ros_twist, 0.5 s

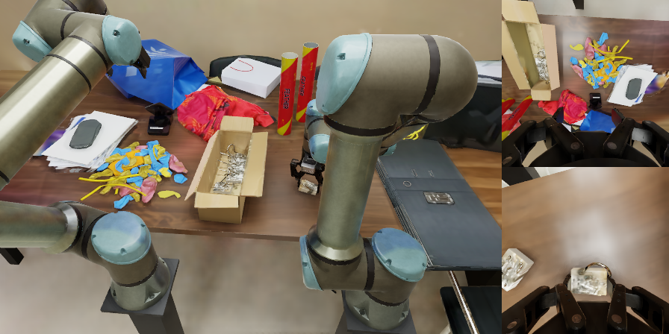R 391 -157 16, -1 0 -100, 28 96 0, 62. L 370 369 423, 48 1 -88, -2 100 1, 87. Camera -429 -25 822, 75 6 -66, 8 -100 0

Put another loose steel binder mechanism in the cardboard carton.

right_twist: {linear: {x: -0.001, y: 0.001, z: 0.040}, angular: {x: 0.00, y: 0.00, z: 0.00}}
right_gripper: {position: 0.022}
left_twist: {linear: {x: 0.000, y: 0.000, z: 0.000}, angular: {x: 0.00, y: 0.00, z: 0.00}}
left_gripper: {position: 0.088}
